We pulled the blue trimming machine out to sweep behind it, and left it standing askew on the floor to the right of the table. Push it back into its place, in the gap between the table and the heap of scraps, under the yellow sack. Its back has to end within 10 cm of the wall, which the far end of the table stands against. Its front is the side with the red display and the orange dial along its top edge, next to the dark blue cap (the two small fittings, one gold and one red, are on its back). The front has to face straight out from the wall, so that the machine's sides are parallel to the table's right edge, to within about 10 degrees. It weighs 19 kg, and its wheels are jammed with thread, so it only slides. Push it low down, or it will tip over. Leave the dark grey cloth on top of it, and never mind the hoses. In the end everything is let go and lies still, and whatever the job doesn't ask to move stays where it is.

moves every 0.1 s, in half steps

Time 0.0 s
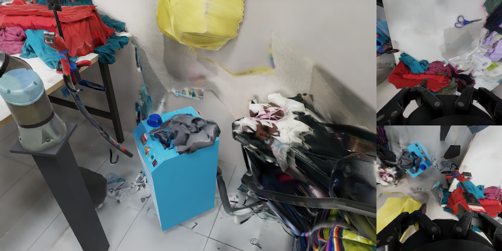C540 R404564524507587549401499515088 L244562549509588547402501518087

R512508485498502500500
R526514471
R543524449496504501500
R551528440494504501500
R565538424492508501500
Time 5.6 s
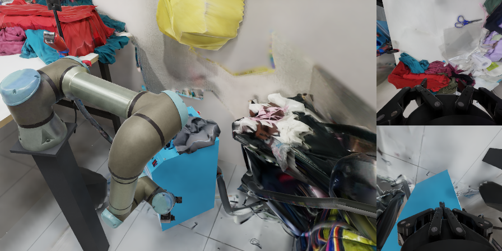C540 R478782445502579561400500503000 L244562549509588547402501518087

R492582513504496501500
R492562513
R494552515504498499500
R496540512
R496534512
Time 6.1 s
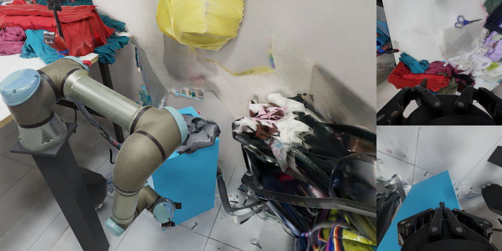C540 R477795448501578563400500501000 L244562549509588547402501518087

R497520506
R497508504
hold
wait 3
R495500503
R489498507
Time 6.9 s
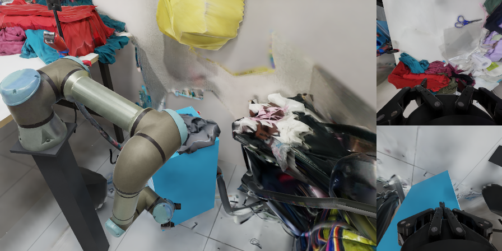C540 R476797449501578563400500501000 L244562549509588547402501518087

R485498508
R485498508
R485498508
R485498510
R485498508
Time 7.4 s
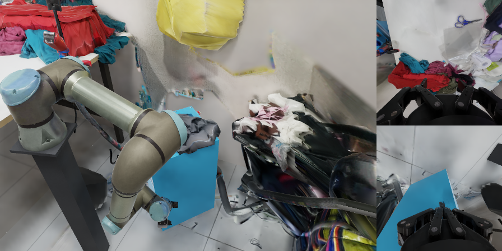C540 R473796451501578563400500501000 L244562549509588547402501518087

R487498506
R489498505
R492498503
R494498503
R496498501
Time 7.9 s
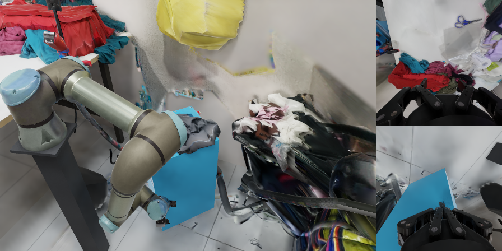C540 R471796452501578563400500501000 L244562549509588547402501518087

R498498502
R498496502
R496496501
R498496502
R498496500
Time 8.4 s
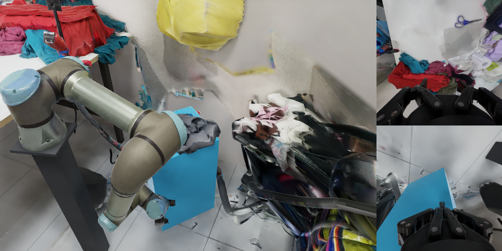C540 R469795452501578563400500501000 L244562549509588547402501518087

R498496500
R498496500
R498496498
R498496498
R498496498
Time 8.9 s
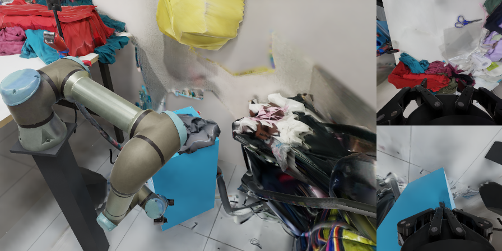C540 R468795453501578563400500501000 L244562549509588547402501518087

R500496500
R498496500
R498496500
R498496498
R498496498
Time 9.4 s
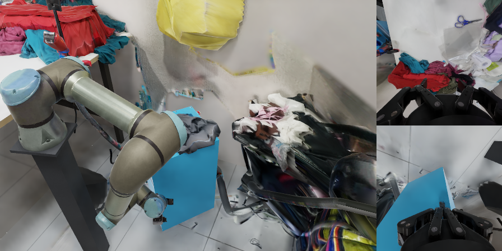C540 R467794453501578563400500501000 L244562549509588547402501518087

R500496498
R498496500500498500500
R498494498
R496494499
R498494500
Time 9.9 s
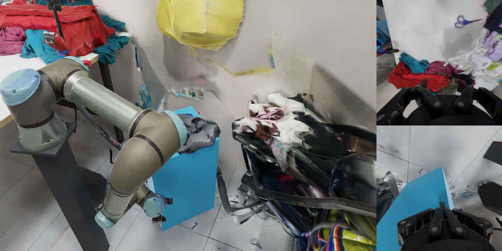C540 R467793453500577563400500500000 L244562549509588547402501518087

R498496500
R496494501500498500500
R494494501
R494494503
R494494503
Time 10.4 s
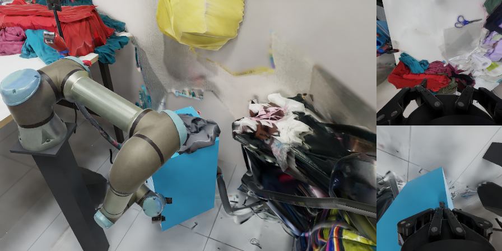C540 R466792453500578563400500500000 L244562549509588547402501518087

R493494505
R493494505500498502500
R491494507
R491494507
R489494509
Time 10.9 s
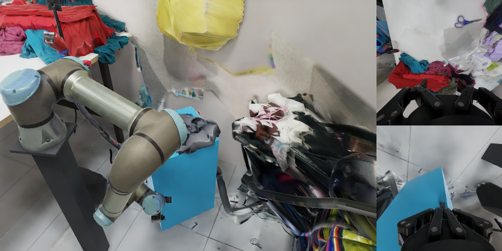C540 R465791454499578562400500499000 L244562549509588547402501518087

R489494509502498500500
R489494509
R489494509
R489494509502498502500
R489494509
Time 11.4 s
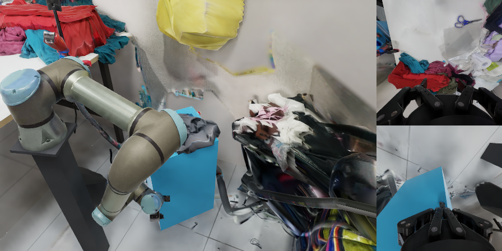C540 R463791454499578563400500497000 L244562549509588547402501518087

R487494508
R486494510500498500500
R486494510
R486496510502496500500
R484496512
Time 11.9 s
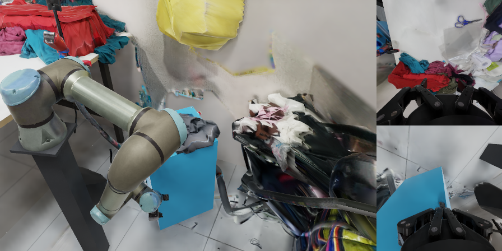C540 R461790455498578562400501496000 L244562549509588547402501518087

R486494510
R487494508
R486494510500498502500
R486494510
R486494512
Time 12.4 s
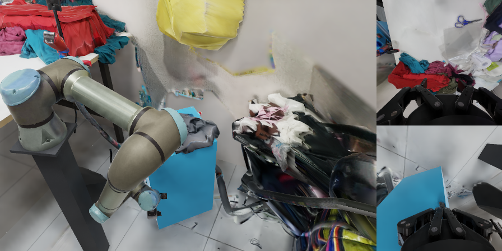C540 R459789456497578562400500494000 L244562549509588547402501518087

R488494511502498500500
R489494509
R486494510
R486494510502498502500
R488494511
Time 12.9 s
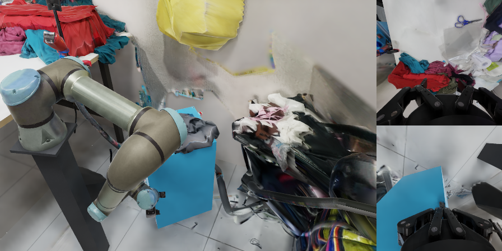C540 R457788457496578562400501493000 L244562549509588547402501518087

R486494510
R486494512
R486494510502498500500
R486494510
R486494512
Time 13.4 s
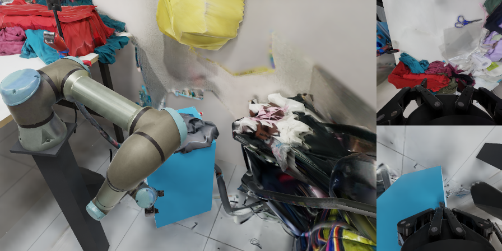C540 R455787459496578562400501492000 L244562549509588547402501518087

R486494512502498502500
R486494512
R486494512
R488494511500498500500
R488494511
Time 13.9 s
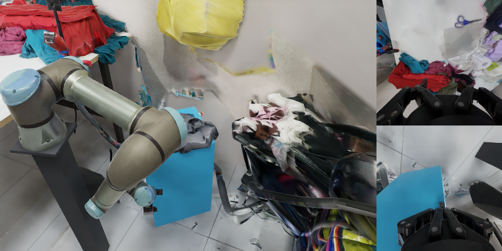C540 R454786460495578562400501491000 L244562549509588547402501518087

R486494512
R486494512502498502500
R486496512
R486496512
R488494511502498500500
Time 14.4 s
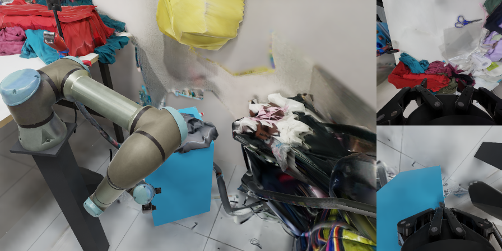C540 R452785461494578562401501490000 L244562549509588547402501518087

R486494512
R486494514
R486494512502498502500
R488496511
R493498509
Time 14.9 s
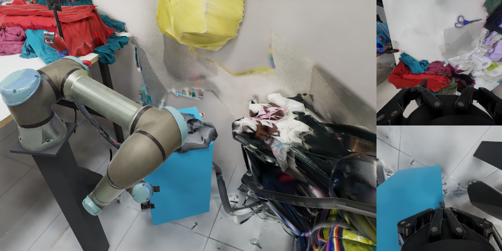C540 R450784462493578562401500488000 L244562549509588547402501518087

R497498506
R497498506
R497498504
R497498504
R497498504
R497498504
R497498504
R497498504
R497498504
R497498504
R497498504
R495496505
R495494507
R493494509
R495494507
R493492509
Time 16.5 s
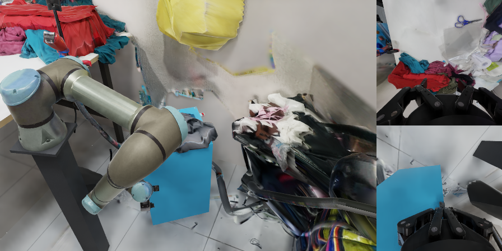C540 R449784463493578562401500488000 L244562549509588547402501518087

R490492511
R490492511
R492494511
R490492513
R490492513
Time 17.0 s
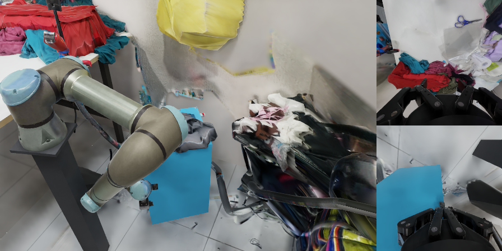C540 R448782464493578562401500488000 L244562549509588547402501518087

R490492513
R490494511
R490492513
R490492513
R490492513
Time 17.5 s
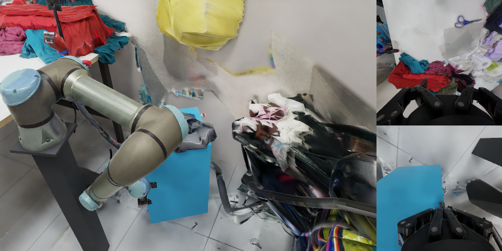C540 R447781466493578562401500488000 L244562549509588547402501518087

R490494513
R490494513
R490494513
R490492513
R490492513
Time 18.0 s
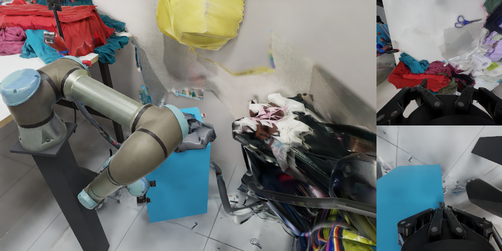C540 R445780467493578562401500488000 L244562549509588547402501518087

R490492515
R490494513
R490494513
R490492513
R490492513
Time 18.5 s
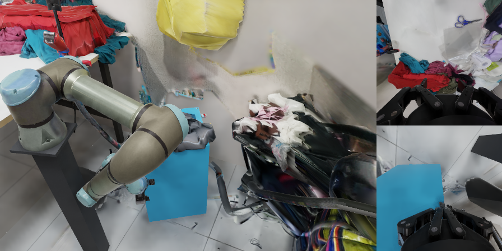C540 R444779469493578562401500488000 L244562549509588547402501518087

R490492515
R490494513
R490492515
R490492513
R490492513
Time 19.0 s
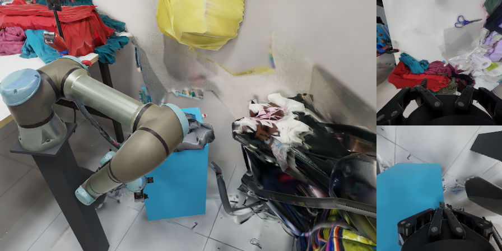C540 R442777470493578562401500488000 L244562549509588547402501518087

R492494511502498500500
R492494513
R492494513
R492492511
R495494507
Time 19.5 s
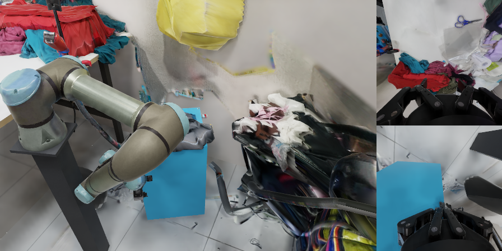C540 R441776472492578562401500487000 L244562549509588547402501518087

R497496506
R497498506
R497498506
R499498506
R499498504
R499498504
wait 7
R506502487
R514504472
R542518471
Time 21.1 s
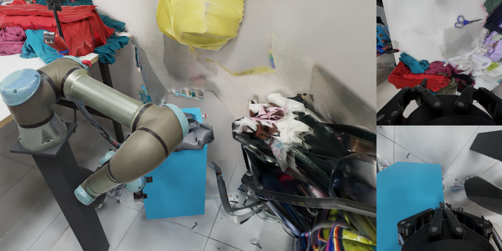C540 R442777470492577563401500487000 L244562549509588547402501518087

R565530485
R593544499
R605550500
R617554504
R617554504500498500500
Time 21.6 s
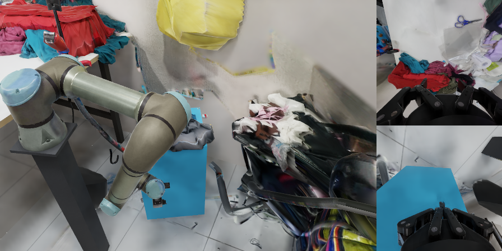C540 R464788469492578563401500487000 L244562549509588547402501518087

R616554506
R614556507
R614558507
R614558507
R606554506
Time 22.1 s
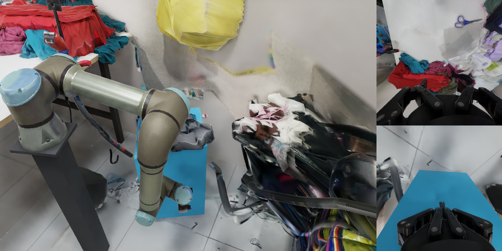C540 R491801470492578563401500486000 L244562549509588547402501518087

R598548507
R580540505
R568534505500498500500
R552528503
R544524504
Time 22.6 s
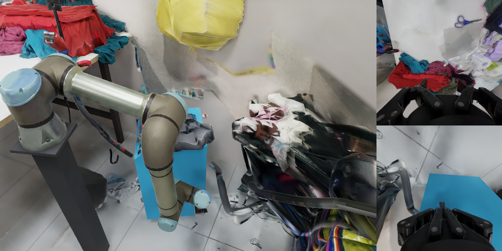C540 R508809471491578562401500486000 L244562549509588547402501518087

R532518502
R528514504
R514508504
R506504503
hold
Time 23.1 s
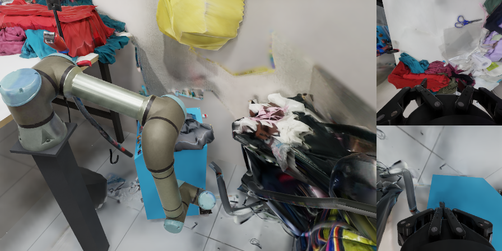C540 R513811471491578562401500486000 L244562549509588547402501518087

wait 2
R505500507
R511498512
R512498514
R511498512
R509498509
R507496507
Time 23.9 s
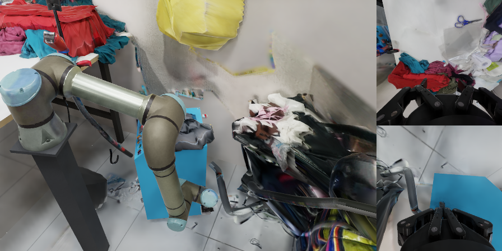C540 R515811474491578562401500486000 L244562549509588547402501518087

R505496505
R505496505
R508496503
R508494503
R508494503
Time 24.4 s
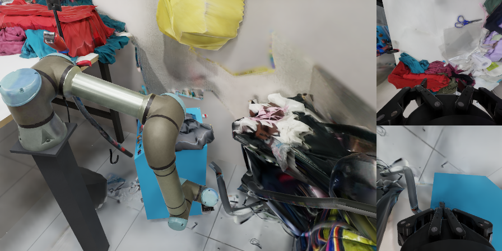C540 R516810474491578563401500486000 L244562549509588547402501518087

R508494503
R508494503
R508494503
R510494503
R510494503
